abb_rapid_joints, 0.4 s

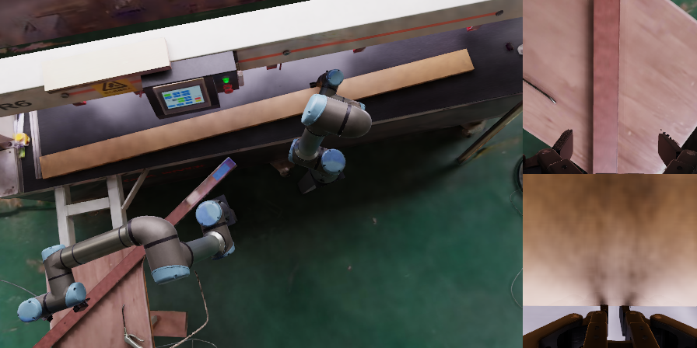R joints 48 -82 141 -166 -80 -32, 438 -464 4, 33 -5 -94, 14 99 0, 14. L joints 177 -72 80 -98 -90 -205, -106 932 220, 0 -1 -100, 92 38 0, 88. Camera -140 110 1701, 14 -6 -99, -38 -92 0
T_ROB_R: MoveAbsJ [47.7,-82.3,141.4,-166.1,-79.7,-32.4], vmax, fine, tool0;
T_ROB_R: g_MoveTo 14.4;
T_ROB_L: MoveAbsJ [177.2,-72.0,80.5,-98.3,-89.9,-204.5], vmax, fine, tool0;
T_ROB_L: g_MoveTo 87.6;

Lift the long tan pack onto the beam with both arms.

T_ROB_R: MoveAbsJ [47.2,-85.4,141.5,-158.5,-82.6,-32.6], vmax, fine, tool0;
T_ROB_R: g_MoveTo 14.3;
T_ROB_L: g_MoveTo 87.5;
